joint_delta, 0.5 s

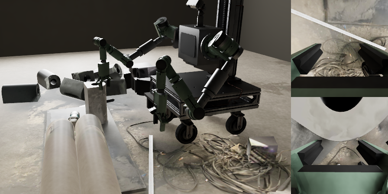R joints 150 -81 -88 -70 17 128 67, 539 -284 300, 0 0 -100, -77 -64 0, 75. L joints 49 81 -88 -108 -32 141 -37, 419 448 303, 3 -1 -100, 0 -100 1, 75. Camera 938 1676 956, -32 -88 -34, -94 34 0

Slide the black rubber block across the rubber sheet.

R493498513517479481475500
